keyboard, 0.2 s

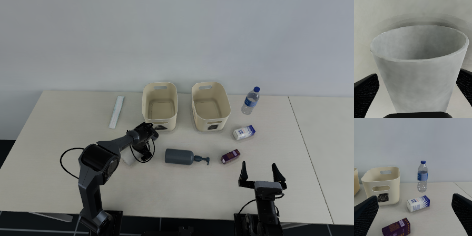R 307 727 264, 8 3 100, 100 -2 -8, 105. L -211 909 416, -34 94 5, 66 27 -70, 105. Camera 952, -1 83 56, 100 1 0

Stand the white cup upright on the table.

L> x4
